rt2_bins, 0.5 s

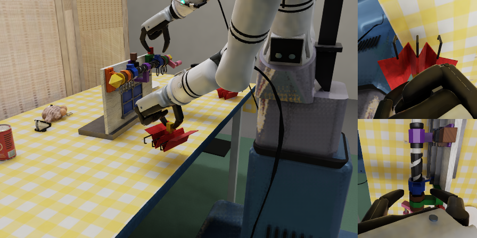R 431 -67 238, 0 1 -100, 100 4 0, 43, tips -7 68 134, -6 132 141, -14 89 85, -32 88 81, -51 93 79. L 250 217 95, -16 -48 -87, 95 -32 0, 14, tips 13 77 132, 15 115 138, 20 86 84, 37 87 77, 55 94 72. Camera -49 878 391, 36 -86 -35, -92 -39 0

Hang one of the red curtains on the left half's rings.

0 128 128 128 128 128 128 133 128 128 128 128 128 128 128 128 128 128 128 128 128 128 128 143 119 128 159 91 94 255 128 128 128 128 128 128 128 128 128 128 128 128 128 128 128
